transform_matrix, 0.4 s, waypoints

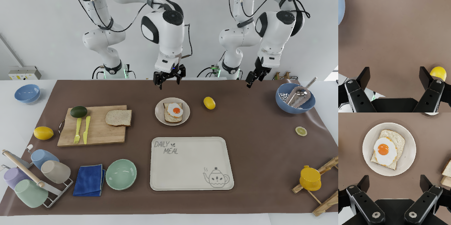R 416 -35 227, -4 -2 -100, 36 -93 0, 88. L 372 402 192, 1 2 -100, 53 -85 -1, 84. Camera 1065 -56 889, -59 2 -80, 2 100 1
right matrix: 0.932 0.361 -0.042 0.416 0.360 -0.933 -0.019 -0.035 -0.046 0.003 -0.999 0.227; gripper: 0.088
left matrix: 0.850 0.527 0.012 0.372 0.527 -0.850 0.017 0.402 0.019 -0.008 -1.000 0.192; gripper: 0.084

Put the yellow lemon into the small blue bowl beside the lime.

right matrix: 0.890 0.457 -0.009 0.392 0.457 -0.890 -0.003 0.109 -0.009 -0.002 -1.000 0.191
left matrix: 0.867 0.498 0.004 0.366 0.498 -0.867 0.001 0.519 0.004 0.002 -1.000 0.205
